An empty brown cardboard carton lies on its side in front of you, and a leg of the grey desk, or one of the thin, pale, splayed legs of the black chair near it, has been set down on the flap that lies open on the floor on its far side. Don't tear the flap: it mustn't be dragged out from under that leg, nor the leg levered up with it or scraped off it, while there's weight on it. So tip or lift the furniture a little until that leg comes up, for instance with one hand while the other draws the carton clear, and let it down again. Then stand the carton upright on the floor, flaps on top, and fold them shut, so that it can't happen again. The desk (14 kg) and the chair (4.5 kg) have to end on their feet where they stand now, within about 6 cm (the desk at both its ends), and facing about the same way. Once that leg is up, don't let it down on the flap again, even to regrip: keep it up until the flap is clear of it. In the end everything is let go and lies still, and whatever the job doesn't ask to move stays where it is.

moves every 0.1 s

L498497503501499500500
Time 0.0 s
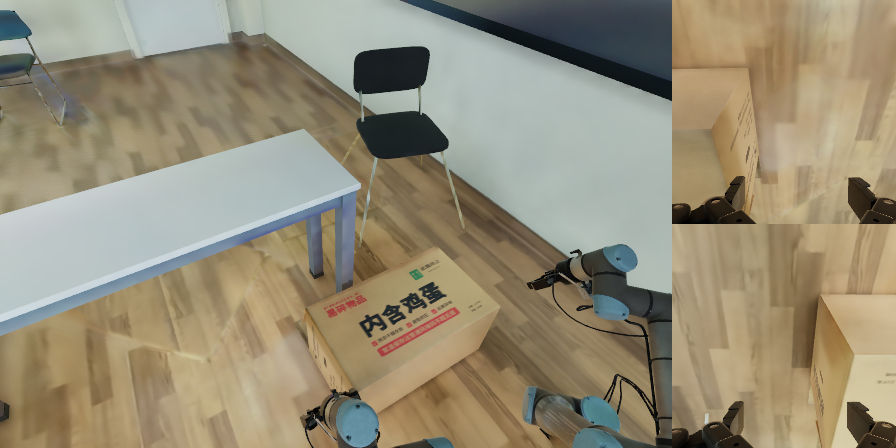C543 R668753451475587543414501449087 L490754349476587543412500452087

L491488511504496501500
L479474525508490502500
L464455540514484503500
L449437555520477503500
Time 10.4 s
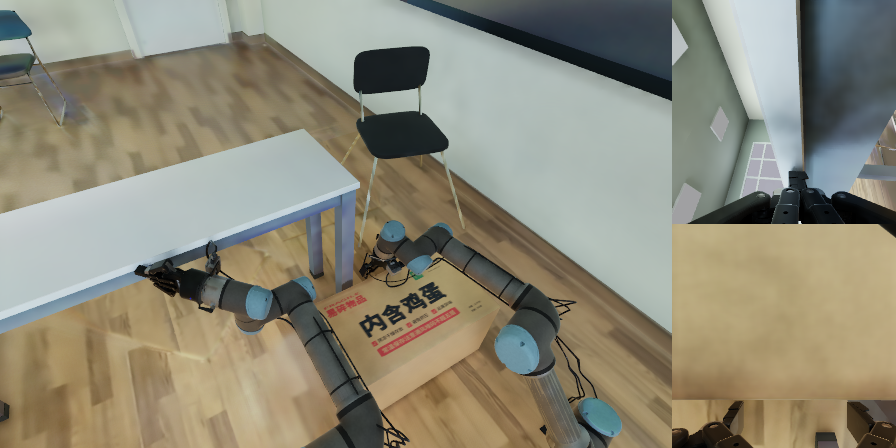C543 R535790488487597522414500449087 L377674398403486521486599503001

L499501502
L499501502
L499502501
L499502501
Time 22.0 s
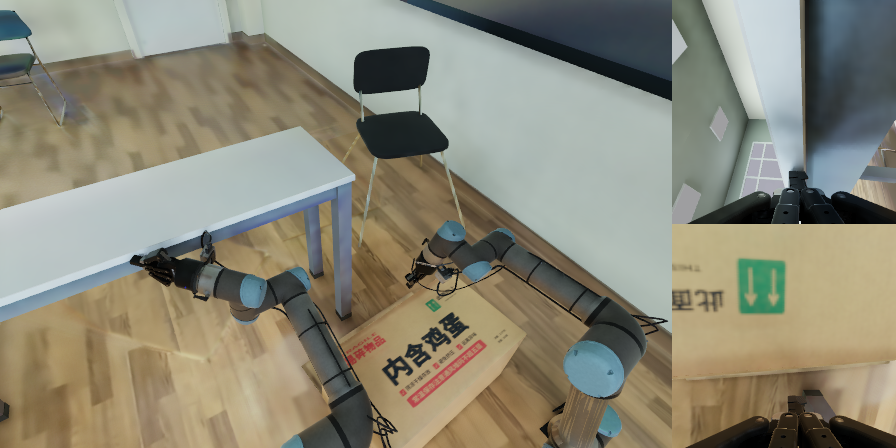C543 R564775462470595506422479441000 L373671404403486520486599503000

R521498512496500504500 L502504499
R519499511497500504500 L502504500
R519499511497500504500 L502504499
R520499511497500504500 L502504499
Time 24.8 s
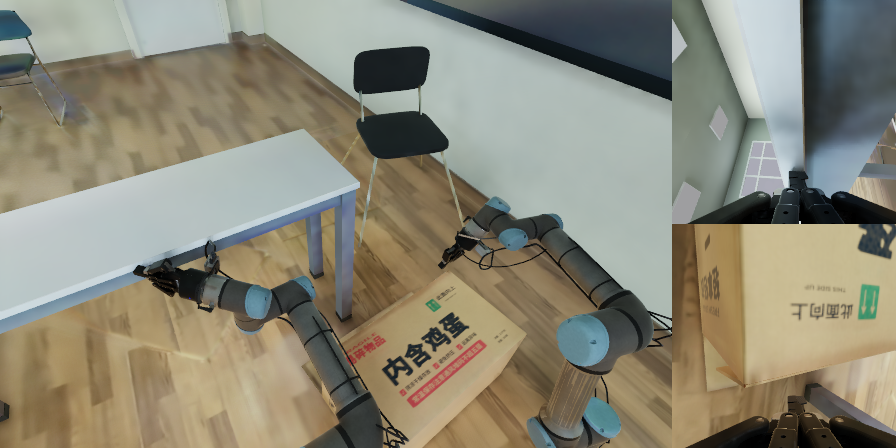C543 R598774484448584484432448448000 L376674398403486520487599503000

R520502512496500504500 L502503499
R520502512496500504500 L503503499
R521502513496500504500 L503503499
R521502513496500504500 L503503499
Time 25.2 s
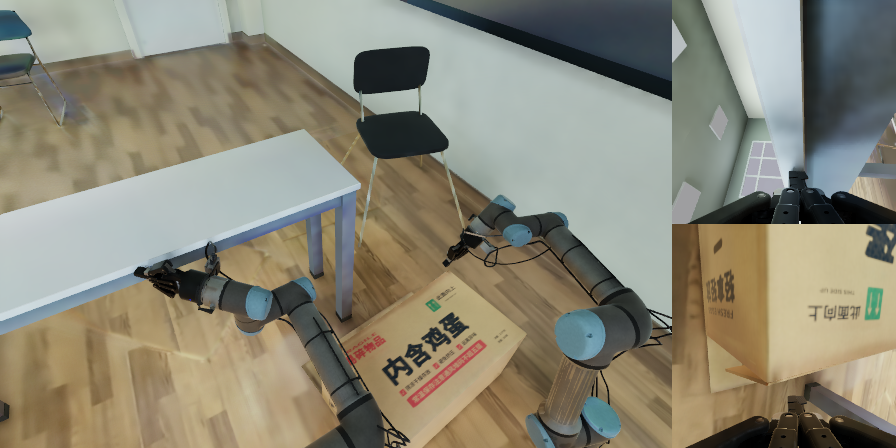C543 R603774487446582481434444450000 L377675397403486520487599503000

R521502513496499504500 L503503499
R519502512497499504500 L503503499
R518505510497499504500 L503503499
R518508509496500504500 L503503499
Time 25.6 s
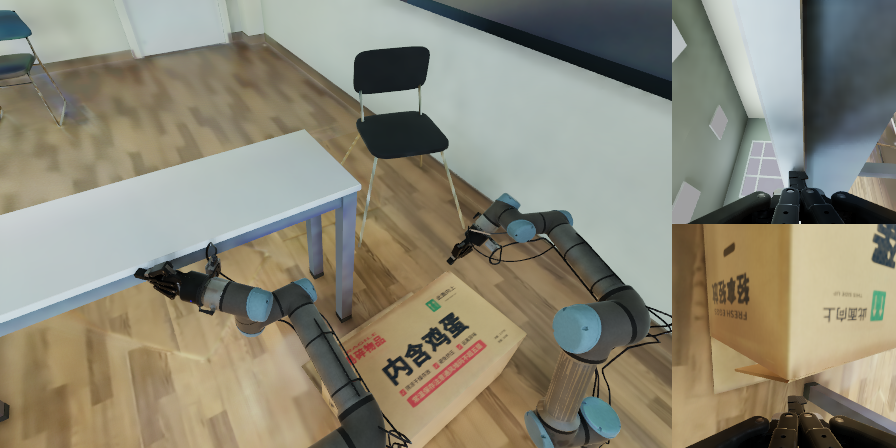C543 R607775490443579478436441451000 L377675396403486520487599503000

R518510509496500504500 L503503499
R518512509496500504500 L503503499
R518513509496500505500 L503503499
R518513508496500505500 L503503499
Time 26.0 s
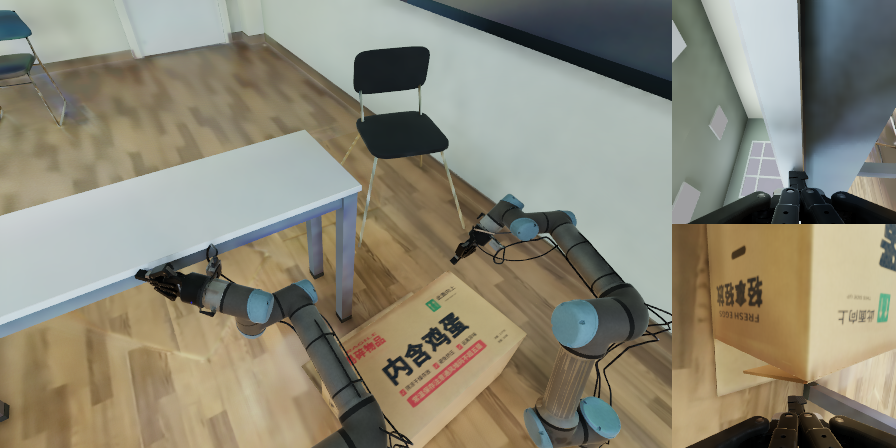C543 R612778492440577476438437453000 L378676396403486520487599503000

R518514508496500505500 L503502499
R516513507496500504500 L503501498
R513515504496499503500 L503500497
R511518502497499503500 L503499495
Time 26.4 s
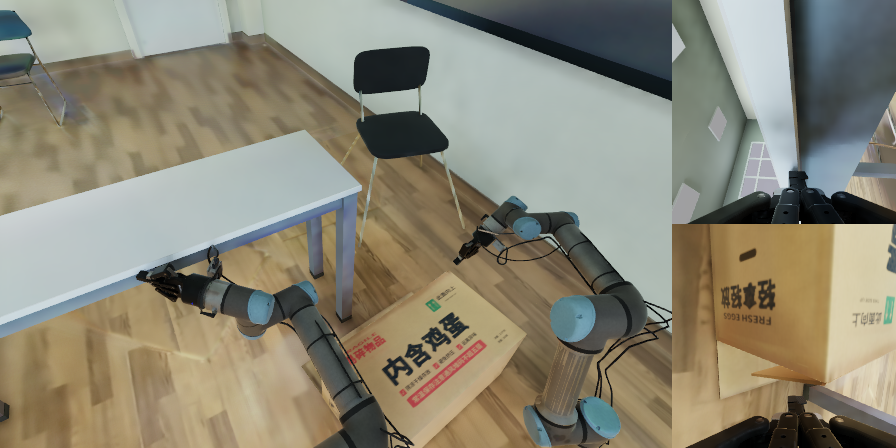C543 R615781494438574473441434455000 L378677396403487521487599502000

R509520500497499502500 L504499494
R508523499497500502500 L504498494
R507524499497500502500 L504498493
R507524499498500502500 L504498493
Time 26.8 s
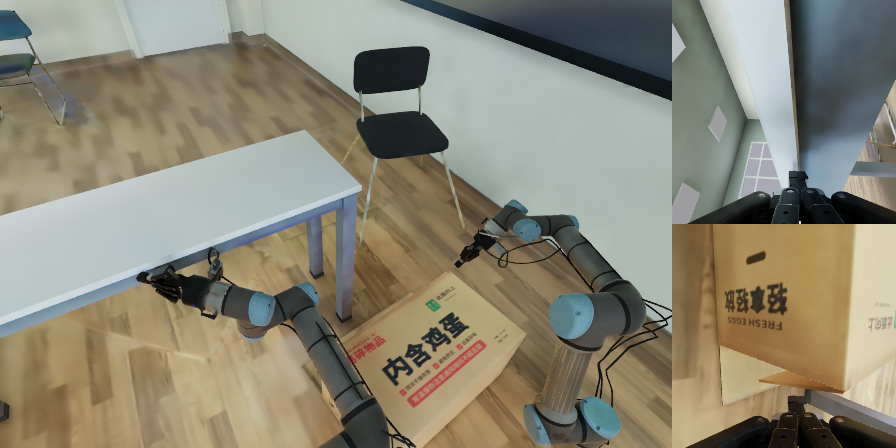C543 R617786494437572471442431456000 L379677395403487521487599502000

R507524499498500502500 L504498493
R506522499498500502500 L504499494
R505522498 L505499493
R504523497498500502500 L505499491
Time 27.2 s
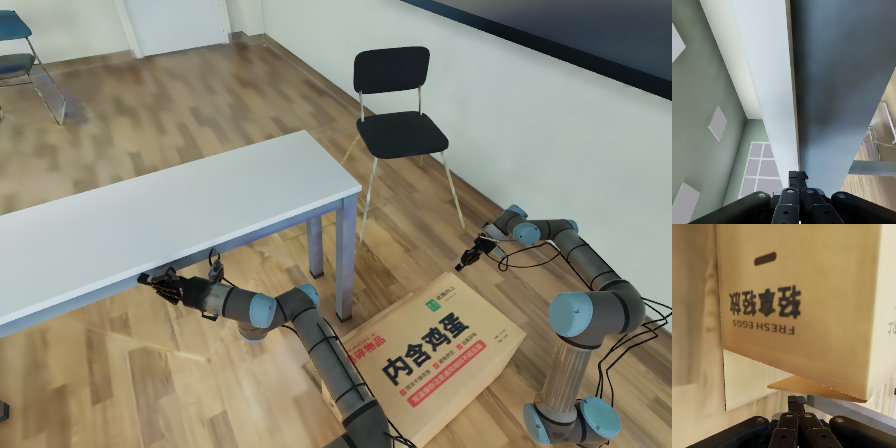C543 R619791494436570470443430457000 L379677394403487521487599502000

R503524496 L506498490
R503525495 L507498489
R502525495498500502500 L507498489
R502525495 L507498489
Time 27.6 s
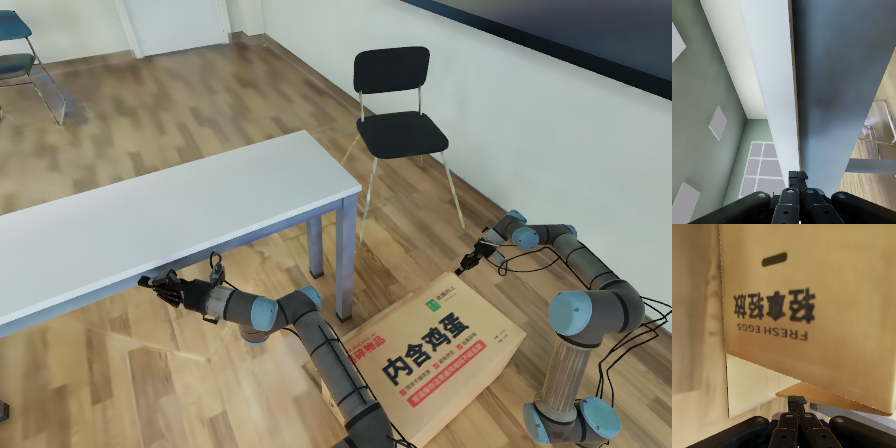C543 R620797493435569469444429458000 L381677392403487521487599502000

R502525495 L507498489
R502523495 L506498489
R502523495499500501500 L507498489
R501523495 L507498489
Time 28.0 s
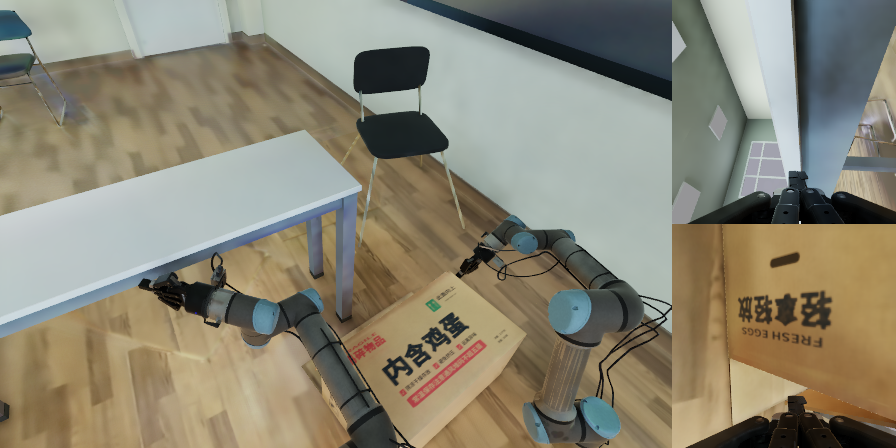C543 R620802492434568469445428458000 L382677389403487521487599502000

R501524495499500501500 L507499488
R501525495499500502500 L507499488
R501525495 L507499488
R501525494498500502500 L507499488
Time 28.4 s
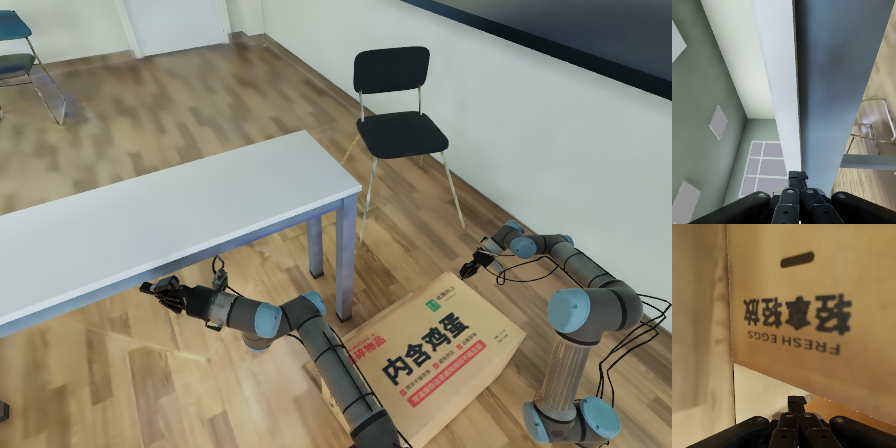C543 R620808491433567468446427459000 L384677387403487521487599502000

R501525494 L508498487
R501523494 L507498488
R500523495 L506498491
R500523495 L504498493
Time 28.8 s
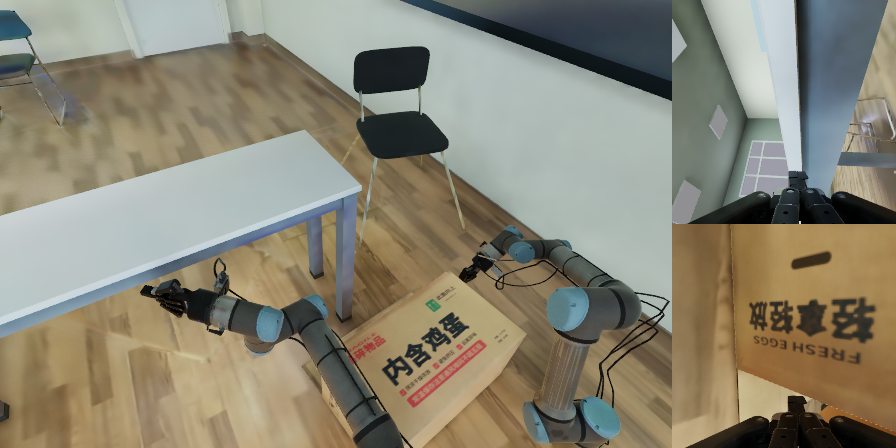C543 R621813489433566468446426460000 L385677385403487521487599502000

R500524495499500501500 L503499496
R500524494 L502499497
R501525494 L501499498
R501525494499499501500 L501499498
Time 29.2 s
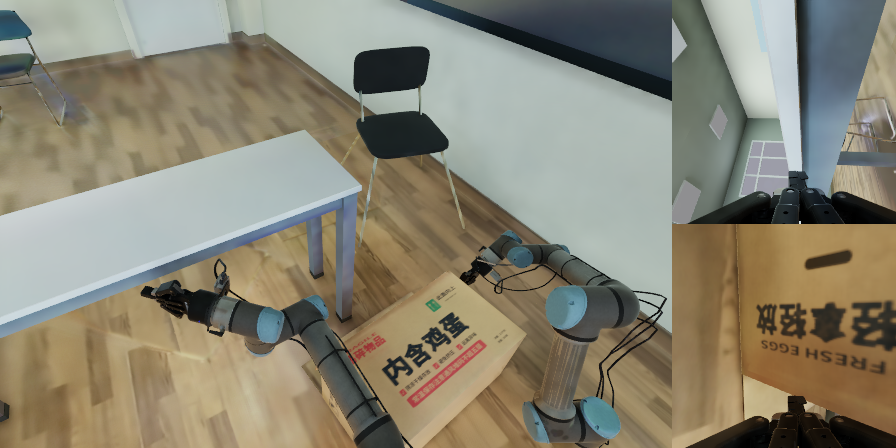C543 R621819488432566467447425460000 L385677384403487521487599502000

R501525494 L501498498
R501523494499499501500 L501499499
R500522495
R500520495499500501500
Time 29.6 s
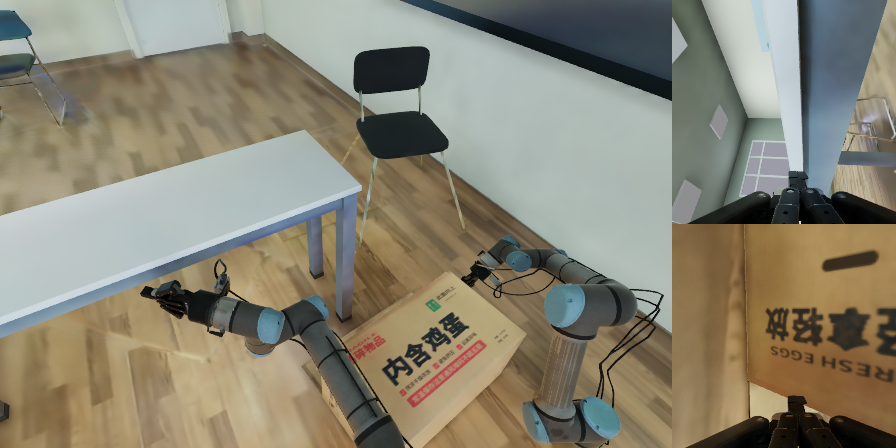C543 R621824487432565466448425460000 L386676384403486521487599503000

R500519495
R500517496
R500516496499500501500
R501514496
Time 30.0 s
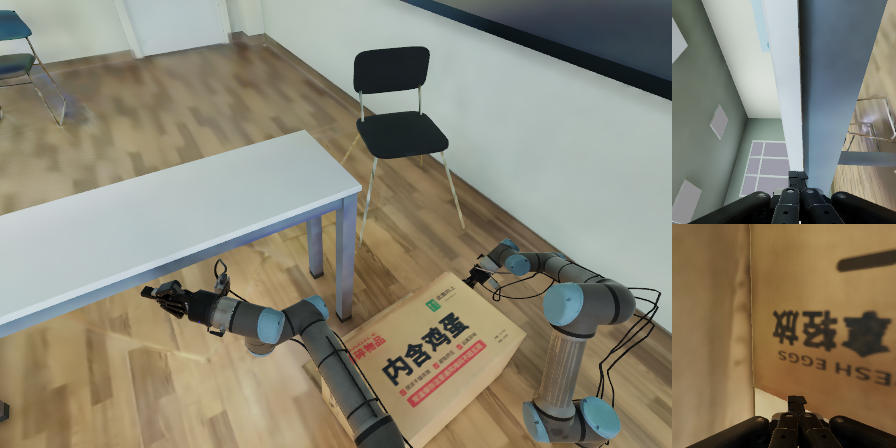C543 R621828486432564466448424461000 L386676384403486521487599503000

R501513497
R501512497
R500511497
R500510497
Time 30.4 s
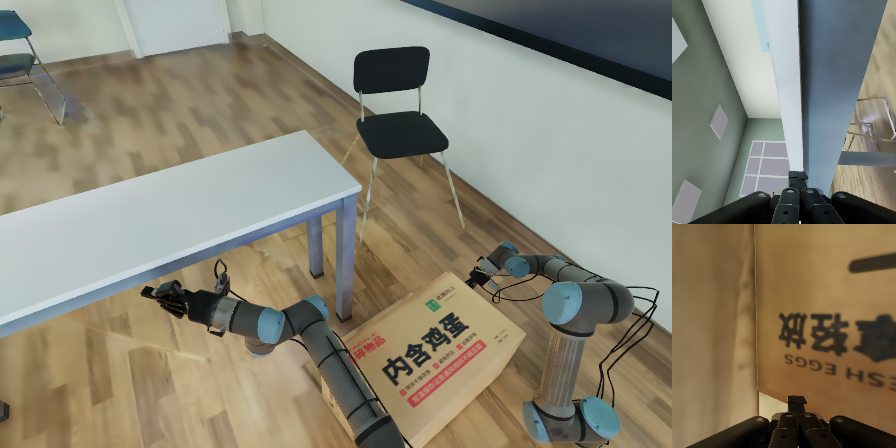C543 R621831485431564466448424461000 L386676384403486521487599503000

R500509498499500501500
R500508498
R500507498
R500506498
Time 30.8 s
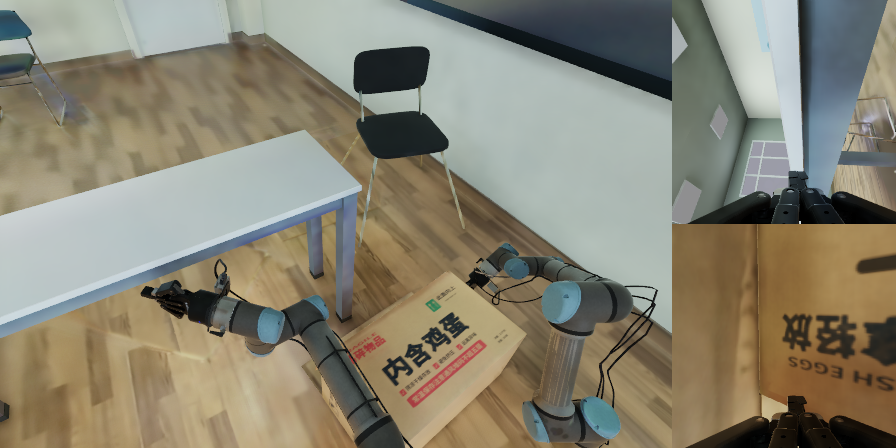C543 R621833485431563465449423461000 L386676384403486521487599503000

R500506498
R500505498
R500505498
R500505498
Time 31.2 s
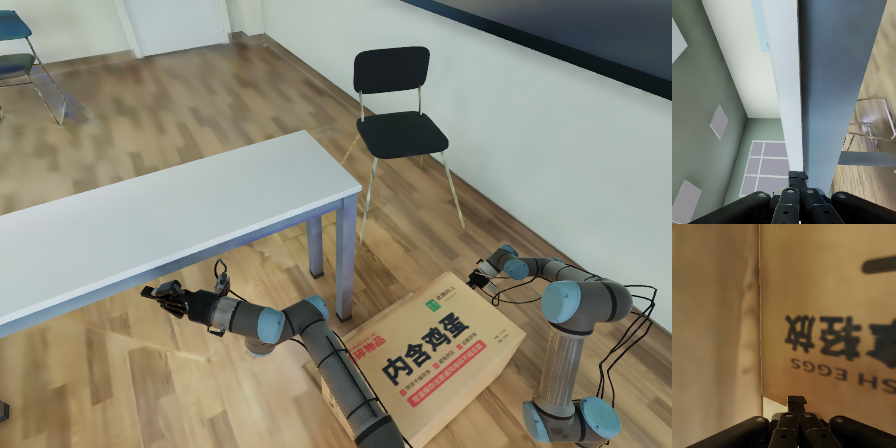C543 R621834485431563465449423462000 L386676384403486521487599502000

R500505499
R500505499
R500505499
R500505498
